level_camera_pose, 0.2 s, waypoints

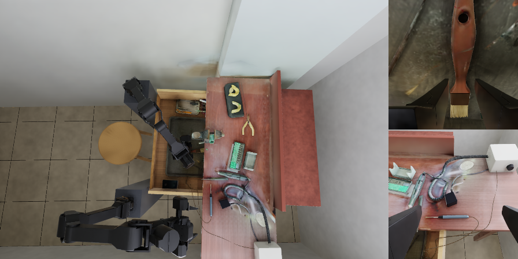R 0 759 -210, 76 65 -2, -2 -1 -100, 86. L -20 1181 80, 34 94 4, -11 0 99, 27. Camera 1041, 0 98 18, 100 0 0
R500690197576565498498499400086 L495795270534594504489500599027

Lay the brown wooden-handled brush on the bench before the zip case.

L495796270535594504488501599027
